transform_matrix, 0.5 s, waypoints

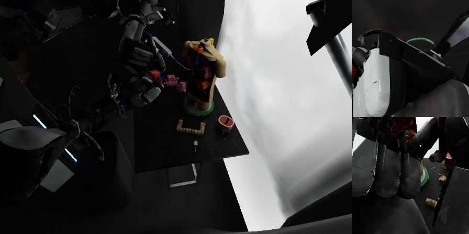R 393 -131 264, 82 -55 -13, -54 -83 11, 7, tips 52 94 71, 53 62 75, 28 80 14, 41 79 -2, 54 79 -14. L 387 -107 309, 12 -21 -97, -62 -78 9, 51, tips 38 -113 76, 38 -36 79, 23 -73 15, 37 -72 0, 52 -72 -12. Camera 352 -564 630, 14 64 -76, 97 -23 -2
right matrix: 0.174 -0.542 0.822 0.393 0.020 -0.833 -0.554 -0.131 0.985 0.112 -0.134 0.264; gripper: 0.007; thumb: 0.052 0.094 0.071; index: 0.053 0.062 0.075; middle: 0.028 0.080 0.014; ring: 0.041 0.079 -0.002; little: 0.054 0.079 -0.014
left matrix: 0.777 -0.617 0.123 0.387 -0.588 -0.782 -0.209 -0.107 0.225 0.090 -0.970 0.309; gripper: 0.051; thumb: 0.038 -0.113 0.076; index: 0.038 -0.036 0.079; middle: 0.023 -0.073 0.015; ring: 0.037 -0.072 0.000; little: 0.052 -0.072 -0.012

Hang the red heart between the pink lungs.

right matrix: 0.174 -0.543 0.821 0.393 0.020 -0.832 -0.555 -0.131 0.985 0.113 -0.134 0.263; gripper: 0.000
left matrix: 0.778 -0.617 0.122 0.387 -0.587 -0.782 -0.208 -0.109 0.224 0.090 -0.970 0.302; gripper: 0.019; thumb: 0.038 -0.105 0.075; index: 0.039 -0.042 0.077; little: 0.053 -0.072 -0.012
